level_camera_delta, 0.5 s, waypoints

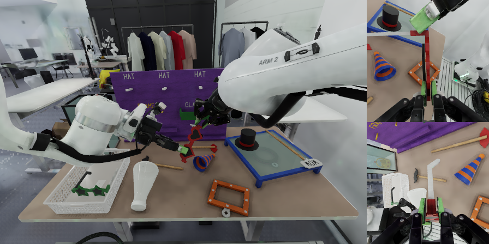R 52 286 507, -45 79 42, 86 51 -2, 20. L -14 355 445, 87 49 -2, 23 -44 -87, 6. Camera 558, -2 48 88, 100 4 0

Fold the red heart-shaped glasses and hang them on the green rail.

R500500499500500500480 L500500500500500500518
